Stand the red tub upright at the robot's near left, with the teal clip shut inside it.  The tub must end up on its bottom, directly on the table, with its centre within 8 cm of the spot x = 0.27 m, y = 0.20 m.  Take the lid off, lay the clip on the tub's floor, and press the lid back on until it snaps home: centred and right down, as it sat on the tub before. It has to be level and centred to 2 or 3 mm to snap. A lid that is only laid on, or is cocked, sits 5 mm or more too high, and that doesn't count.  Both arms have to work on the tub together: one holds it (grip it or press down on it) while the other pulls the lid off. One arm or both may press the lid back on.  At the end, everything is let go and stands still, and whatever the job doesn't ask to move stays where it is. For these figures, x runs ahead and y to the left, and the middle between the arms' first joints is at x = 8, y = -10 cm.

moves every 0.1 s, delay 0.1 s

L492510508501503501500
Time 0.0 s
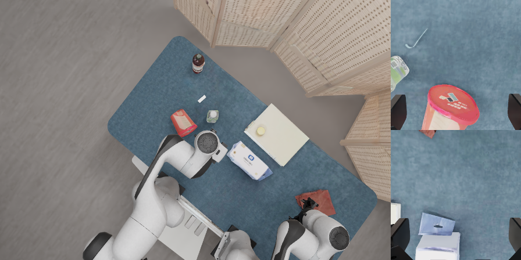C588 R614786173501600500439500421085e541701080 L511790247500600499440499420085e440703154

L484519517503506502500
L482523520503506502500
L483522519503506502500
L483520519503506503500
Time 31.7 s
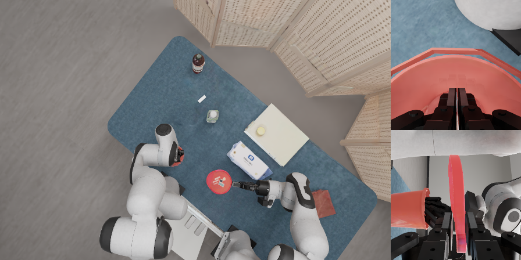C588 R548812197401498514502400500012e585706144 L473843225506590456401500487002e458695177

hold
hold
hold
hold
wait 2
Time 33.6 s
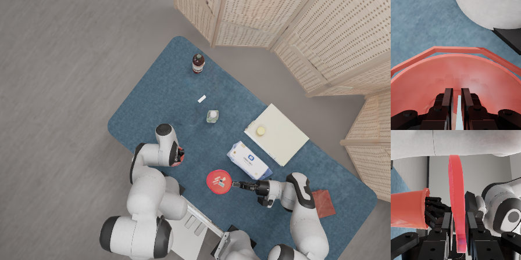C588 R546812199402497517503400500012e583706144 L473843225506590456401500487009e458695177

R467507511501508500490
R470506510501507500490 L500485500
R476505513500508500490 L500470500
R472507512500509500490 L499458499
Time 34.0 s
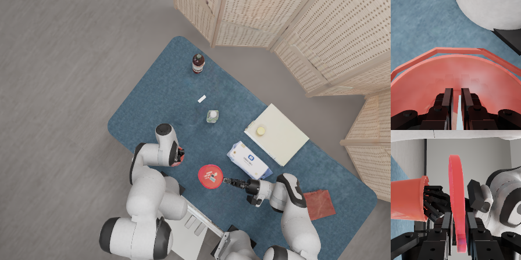C588 R535815203404496527503400499012e580706145 L474838226506590456401500487009e456696171

R468507511501508500490 L497460499
R470507512501508500490 L497465501
R472507513500508500490 L498464503
R471508512500509501490 L497463505
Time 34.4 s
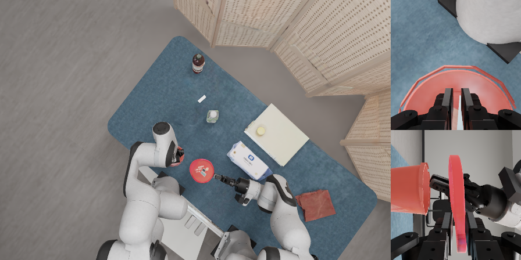C588 R523817208407496537504400498012e576706147 L473823227506590456401501487009e453700155

R470508511500509501490 L497463506
R471508512500508500490 L496465507
R469508513500508500490 L497479503
R469508514500509500490 L497493500
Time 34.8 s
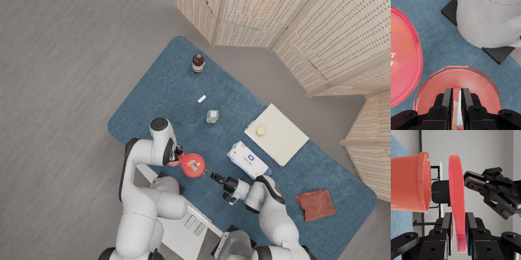C588 R511819213412495548505400497012e572707150 L473809229506590456401501487009e452702150

R472509511500508500490 L498503498
R485505506500505500490 L498502500
R489503506501504500490
R490504506500504500490
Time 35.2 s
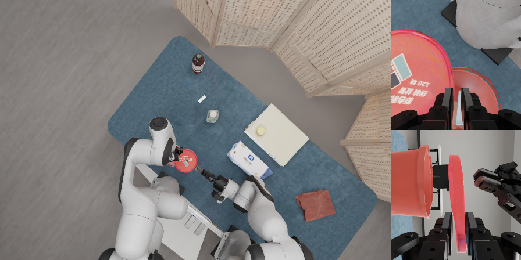C588 R503821216417494556505400497012e568709154 L473810229506590456401500487009e452703149

R485505505500504501490
R487504505500503500490
R492503504
R493503503500502500490
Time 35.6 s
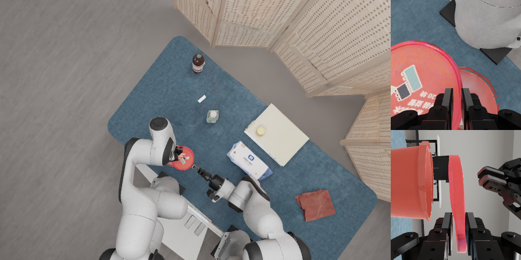C588 R498822218419494558505400496012e567710156 L472810229506590456401500487009e452703149

R493503503500503500490
R492503503
R492502503500502500490
R495502503
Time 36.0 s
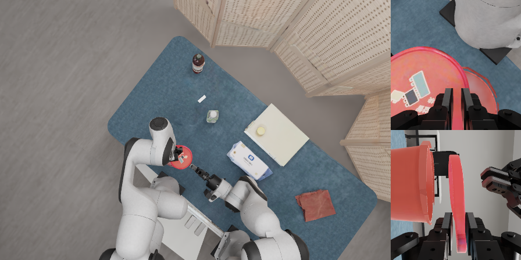C588 R496823219421493561505400496012e566711156 L472810229506590456401500487009e452703149

R497503501
hold
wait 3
R485501502 L500501499
R471501505 L500502499
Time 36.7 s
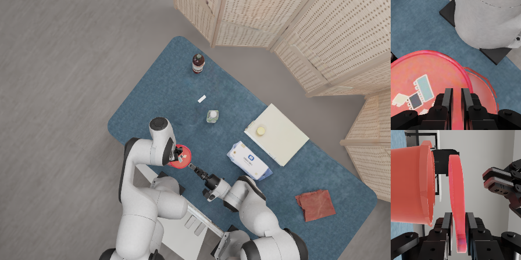C588 R494823219421494561505400496012e564711157 L472810229506590456401500487009e452703149

R470502504500500499490
R485506503 L500505500
R499509502 L500509501
R501513501 L500517501
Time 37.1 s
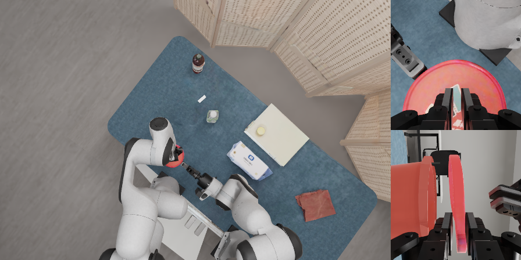C588 R486825221421495562504400497012e562714160 L472812229506590456401499486009e453702150

R499515500 L501521501
R501514500 L501523500
R501512500 L501520500
R500515500 L501517500
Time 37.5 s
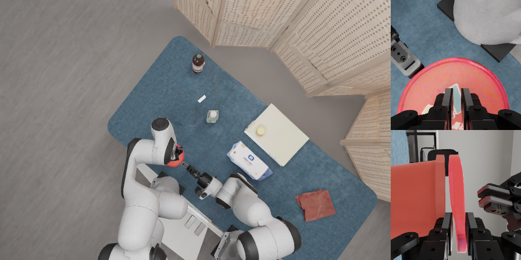C588 R485828221422492561506400495012e563718164 L472820229505590456401499487009e454700155

R500515500498500498490 L501511501
R500515499497500497490 L501509501
R501515499497500496490 L502508500
R501515499497500496490 L502511500
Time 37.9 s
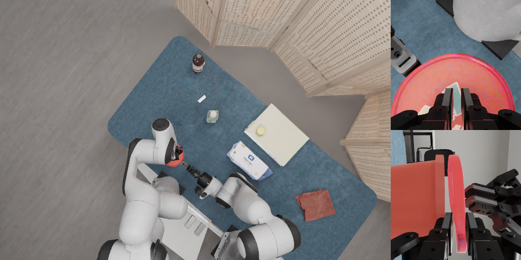C588 R485828221422491561507400494012e563719165 L472823229505589456401499487009e454699158

R501515499497500497490 L502512500
R501515499497500497490 L502512500
R500515499497500497490 L502513499
R501510498 L502514498
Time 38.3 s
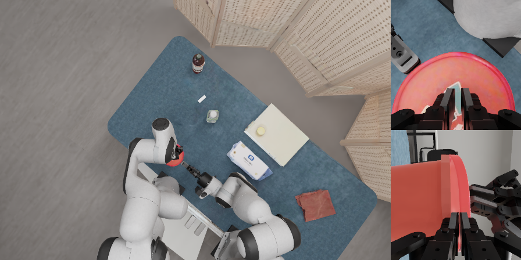C588 R485830221422492561507400495001e563719166 L472825229506589456401499486009e455698160

R500500500500500500500 L500500500
L500500500
L500497500
hold
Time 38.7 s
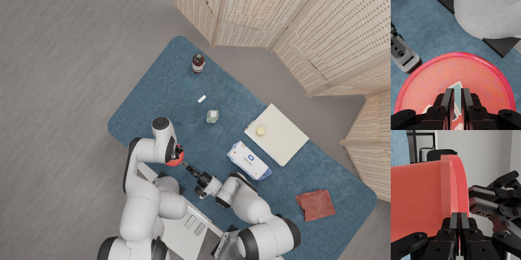C588 R485830221422492561507400495001e563719166 L472824230506589456401499486009e455698160

L500497500
hold
hold
hold
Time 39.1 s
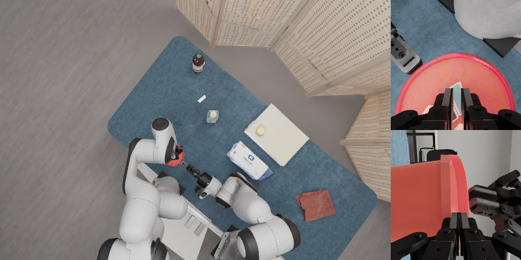C588 R485830221422492561507400495001e563719166 L472823230506590456401500486009e455699159

R505502496499500498526 L494491508499493500500
R511504492498500497526 L487483517500486500500
R515505488497500496523 L482485524500483499500
R515508487496499495514 L483495522500484499500
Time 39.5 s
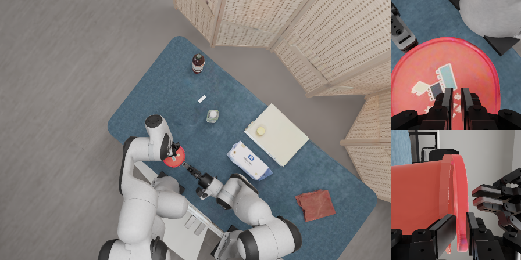C588 R488830218422495562504400497023e564717164 L467818236513590458405500470009e455698161

R508505493498499497505 L486504521499484500500
R501496499 L485504524500483500500
R499497500 L486505523500484499500
L487508520501486499500
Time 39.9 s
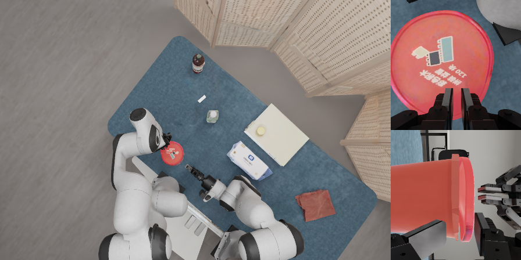C588 R490831217421498562501400499028e564716162 L461820244523589462415499448009e456696169

L492508514500490500500
L497509507500494500500
L500510503500497499500
L500513502
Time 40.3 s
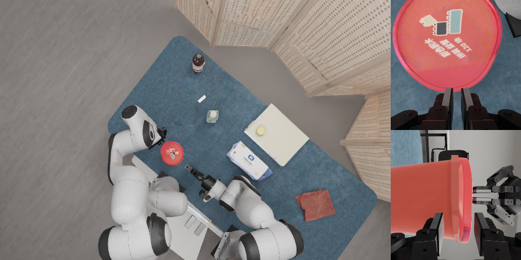C588 R490831217421498561501400499028e564716162 L458824248526589464420499440009e456695175

L500511502501498499500
L500508502
L500507501
L500508501500499500500
